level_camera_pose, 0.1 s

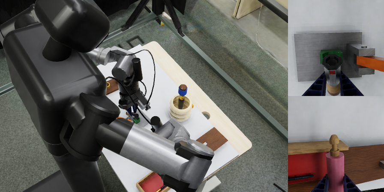R 139 1271 576, 17 96 23, 71 -28 64, 21. L -50 1303 790, 12 95 -28, -75 -9 -66, 20. Camera 1369, 0 83 56, 100 0 0
R535818394517596523571472564021 L487826447512595472425491434020

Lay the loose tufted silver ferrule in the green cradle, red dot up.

R535818394517596523571472564000 L488827447513595472425491434018
